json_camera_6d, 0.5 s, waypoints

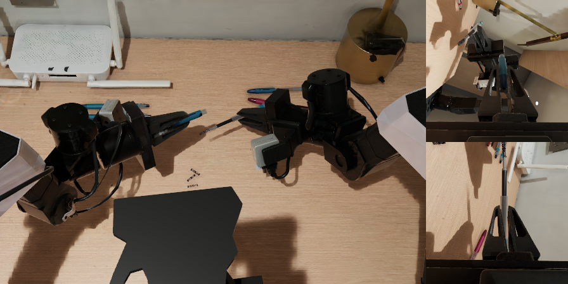R 55 -44 856, -79 -16 59, -21 -83 -52, 8. L -51 -35 779, 88 -37 30, -11 -77 -62, 10. Camera 851, 3 -44 -90
{"right": {"position": [0.055, -0.044, 0.856], "rotation": [-0.568, 0.537, -0.624, -0.213, -0.828, -0.518], "gripper": 0.008}, "left": {"position": [-0.051, -0.035, 0.779], "rotation": [-0.464, -0.517, 0.719, -0.107, -0.773, -0.625], "gripper": 0.010}}

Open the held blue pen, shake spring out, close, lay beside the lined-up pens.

{"right": {"position": [0.027, -0.007, 0.868], "rotation": [-0.577, 0.578, -0.578, -0.282, -0.804, -0.523], "gripper": 0.000}, "left": {"position": [-0.067, -0.028, 0.775], "rotation": [-0.484, -0.682, 0.547, 0.010, -0.630, -0.777], "gripper": 0.000}}
